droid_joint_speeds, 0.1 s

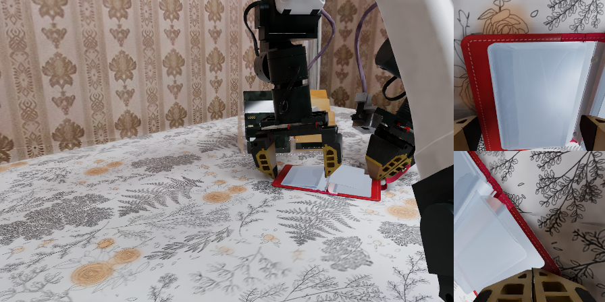R joints 49 98 43 -6 -2 67, 236 -28 14, 30 39 -87, -23 -86 -46, 0. L joints -34 128 97 -64 8 30, 322 65 20, -16 -6 -99, -88 -45 16, 79. Camera -8 536 228, 69 -65 -30, -69 -73 0

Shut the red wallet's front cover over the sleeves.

[-0.01, 0.01, 0.01, 0.00, 0.00, 0.00, 1.00, -0.01, -0.05, 0.04, -0.08, 0.00, -0.01, 0.15]
